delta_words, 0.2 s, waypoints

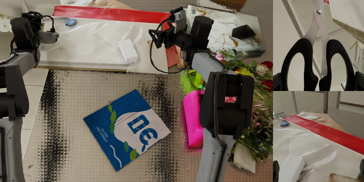R 146 534 637, -62 21 75, 77 1 64, 98. L -384 617 703, -23 19 95, -25 94 -24, 85. Camera 714, 8 84 53, 100 -9 0

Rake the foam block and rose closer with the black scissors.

R right 0 tipaway 0 L right 22 up 3 near 8 tipnear 1 cw 3 tipleft 1 close 42
